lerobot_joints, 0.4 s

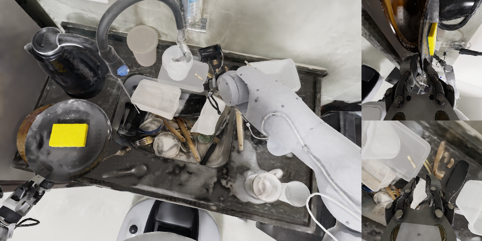R joints 25 -81 -43 -67 42 11 32, 598 -22 153, 43 29 -86, 51 -86 -3, 25. L joints 155 -90 -149 -136 -39 8 -51, 176 413 209, 88 -20 -43, 42 -9 90, 9. Camera 245 19 859, 26 5 -96, 20 -98 0
{"right_j1.pos": 25.5, "right_j2.pos": -81.3, "right_j3.pos": -43.2, "right_j4.pos": -66.6, "right_j5.pos": 41.5, "right_j6.pos": 11.1, "right_j7.pos": 31.9, "right_grip.pos": 21, "left_j1.pos": 155.1, "left_j2.pos": -90.1, "left_j3.pos": -149.3, "left_j4.pos": -135.5, "left_j5.pos": -38.7, "left_j6.pos": 7.9, "left_j7.pos": -51.2, "left_grip.pos": 8}

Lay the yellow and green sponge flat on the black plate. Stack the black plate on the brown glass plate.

{"right_j1.pos": 25.5, "right_j2.pos": -81.3, "right_j3.pos": -43.2, "right_j4.pos": -66.6, "right_j5.pos": 41.5, "right_j6.pos": 11.1, "right_j7.pos": 31.9, "right_grip.pos": 20, "left_j1.pos": 153.2, "left_j2.pos": -94.4, "left_j3.pos": -149.6, "left_j4.pos": -136.5, "left_j5.pos": -38.2, "left_j6.pos": 10.8, "left_j7.pos": -46.5, "left_grip.pos": 0}
